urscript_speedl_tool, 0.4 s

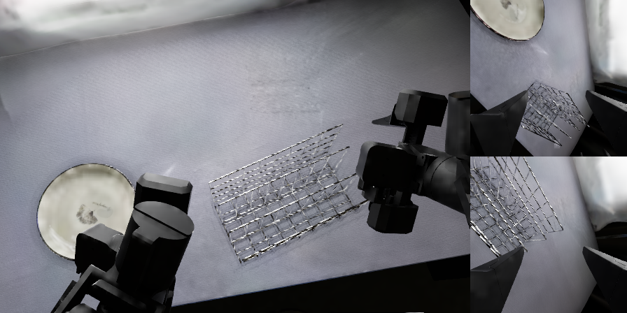R 201 557 220, -31 77 56, 17 -53 83, 77. L -94 557 113, 4 78 63, 20 -62 76, 77. Camera 757, 0 94 35, 100 0 0

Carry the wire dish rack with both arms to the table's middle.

speedl(in_tool([-0.007, -0.019, 0.009, 0.06, 0.03, -0.30]), a=5) # right
rq_move(26) # right
speedl(in_tool([-0.052, -0.006, 0.014, 0.04, -0.04, -0.29]), a=5) # left
rq_move(28) # left
